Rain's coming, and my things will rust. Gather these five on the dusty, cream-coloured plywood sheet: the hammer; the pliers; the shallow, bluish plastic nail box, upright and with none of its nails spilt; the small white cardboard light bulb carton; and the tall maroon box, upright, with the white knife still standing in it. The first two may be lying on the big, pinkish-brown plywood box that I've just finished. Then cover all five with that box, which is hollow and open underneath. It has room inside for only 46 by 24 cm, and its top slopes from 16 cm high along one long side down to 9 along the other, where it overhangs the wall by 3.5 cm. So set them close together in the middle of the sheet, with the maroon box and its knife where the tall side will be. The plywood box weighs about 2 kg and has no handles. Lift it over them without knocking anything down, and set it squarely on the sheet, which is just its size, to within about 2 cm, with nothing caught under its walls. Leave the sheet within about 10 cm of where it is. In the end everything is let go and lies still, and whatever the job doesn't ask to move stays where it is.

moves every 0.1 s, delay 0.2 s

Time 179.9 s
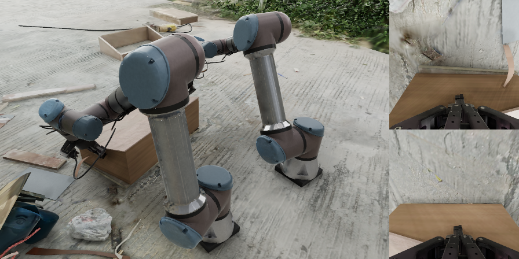C533 R482682596472587460583501444000 L412683486527587540416501555000

R520475531500500500540 L478474468500500500540
R520460530500500500540 L479460469500500500540
R517447526500500500540 L482446473500500500540
R513438520500500500540 L486438479500500500540
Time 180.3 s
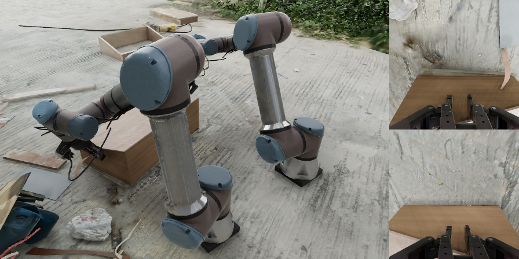C533 R485679599472587459584500445031 L409680482528587541416501555034

R511432517500500500540 L489433482500500500540
R508437513500500500540 L491438486500500500538
R507444511500500500531 L493445488500500501524
R505456508500500500516 L494457490500500501510
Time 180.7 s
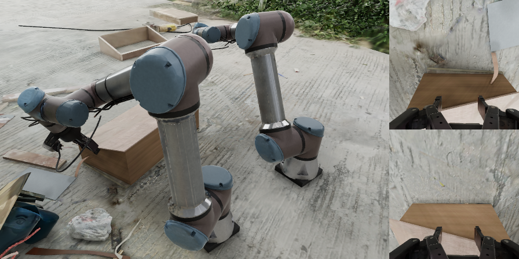C533 R488666605473587458584500445064 L406666476528587541416502555070

R504467506500500500508 L496467492500500501507
R503478504500500500505 L497479494
R502486502 L498487496
R501492501 L498493497
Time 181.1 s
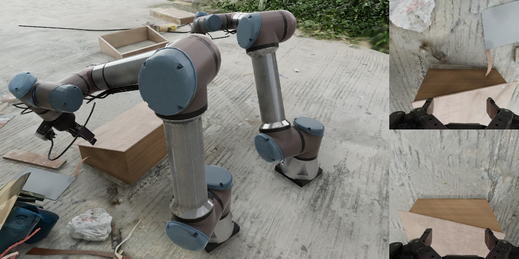C533 R489655607473587458584500445087 L404655474528587541417501555087

R501495501 L498496498
R501497501 L499497498
R501497501 L499498498
hold
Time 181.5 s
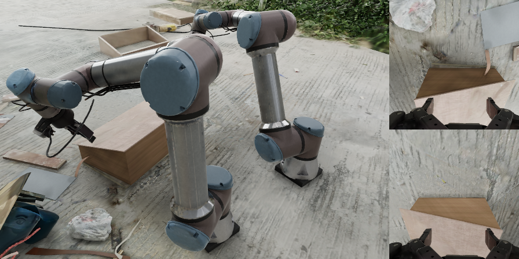C533 R490653607473587458584500445087 L404653474528587541417501555087

hold
hold
hold
hold
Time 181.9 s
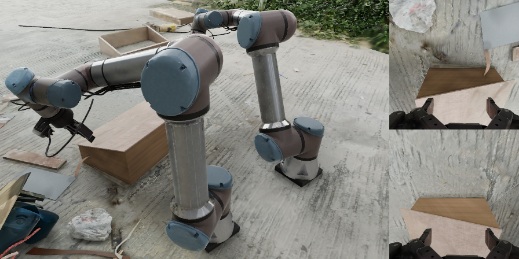C533 R490652607473587458584500445087 L404652473528587541416501555087

hold
hold
hold
hold
